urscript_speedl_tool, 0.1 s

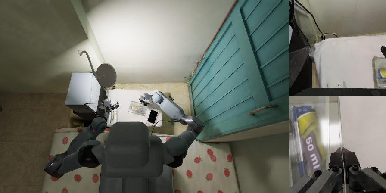R -19 1386 475, -47 87 13, 26 -1 97, 3. L -254 1182 436, 13 56 82, 99 -2 -14, 101. Camera 1416, 1 93 37, 100 -1 0

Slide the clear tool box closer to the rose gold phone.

speedl(in_tool([-0.015, -0.015, -0.009, -0.11, 0.00, 0.12]), a=5) # right
rq_move(255) # right
speedl(in_tool([0.000, 0.000, 0.000, 0.00, 0.00, 0.00]), a=5) # left
rq_move(0) # left
